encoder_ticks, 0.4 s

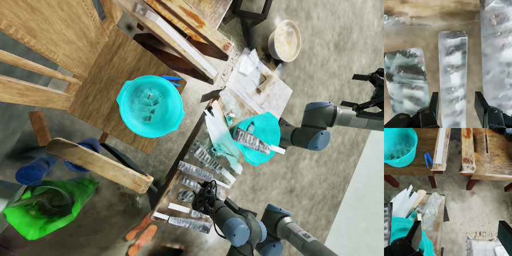R joints -72 -54 -111 -77 81 14, 380 -366 439, 49 -1 -87, 1 -100 2, 88. L joints -88 -100 -127 -43 90 7, 444 190 47, 0 -1 -100, -9 -100 1, 44. Camera 927 -9 722, -42 -7 -91, -80 -44 40
1234,1431,786,1176,2967,2208,88,1052,915,604,1556,3071,2125,44

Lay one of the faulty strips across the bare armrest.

1234,1431,786,1176,2967,2208,88,1052,874,589,1610,3071,2126,44
